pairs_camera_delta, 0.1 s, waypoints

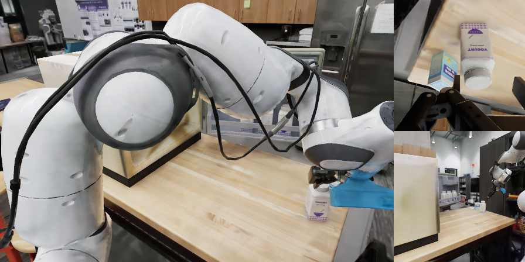R 364 151 707, 9 51 86, -99 -6 14, 66. Camera 622, -4 -90 -44

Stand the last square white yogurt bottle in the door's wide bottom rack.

position x=+3 y=+5 z=+9 rotation rx=+1.4 ry=+0.9 rz=-1.8 grip=+1
